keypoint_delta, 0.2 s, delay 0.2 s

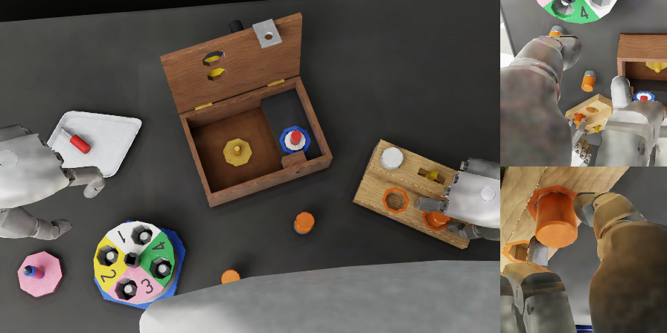R 290 857 165, -8 99 9, 77 12 -62, 34, tips -49 -76 197, -46 -115 196, -22 -77 97, -3 -81 92, 17 -86 82. L -215 689 143, 14 99 -9, 56 0 83, 35, tips -45 80 196, -43 123 196, -17 81 98, 1 83 91, 21 85 83. Camera 899, 0 96 27, 100 0 0

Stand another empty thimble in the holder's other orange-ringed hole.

R500475500497499502504500497t500499500i500500500r500500500 L500500500502500504497500496t500501500m500500500
